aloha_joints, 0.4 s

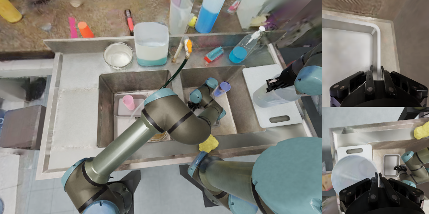R joints 44 -88 109 -115 -94 -43, 426 -527 494, -1 -8 -100, 5 100 -8, 6. L joints 34 -17 60 -117 -95 -52, 489 -273 40, -24 20 -95, 7 98 19, 26. Camera 188 57 1087, 31 -8 -95, -10 -99 5
[0.600, -0.295, 1.051, -2.040, -1.662, -0.903, 0.30, 0.761, -1.539, 1.902, -2.004, -1.638, -0.750, 0.07]

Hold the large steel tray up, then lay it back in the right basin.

[0.602, -0.289, 1.039, -2.026, -1.665, -0.900, 0.00, 0.761, -1.539, 1.902, -2.004, -1.638, -0.750, 0.00]
